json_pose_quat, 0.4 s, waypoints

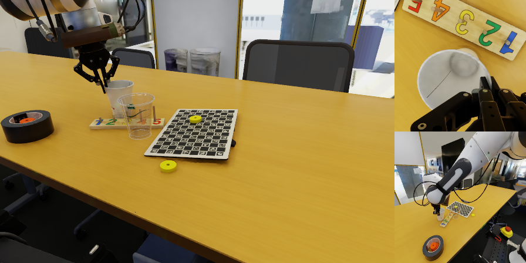R 603 173 98, 10 -10 -99, -70 70 -14, 7. Camera -6 -369 332, 83 34 -44, 37 -93 -1
{"arm": {"position": [0.603, 0.173, 0.098], "rotation": [0.025, -0.382, 0.921, -0.066], "gripper": 0.007}}

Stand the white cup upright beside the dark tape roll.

{"arm": {"position": [0.600, 0.173, 0.125], "rotation": [0.025, -0.383, 0.921, -0.066], "gripper": 0.000}}
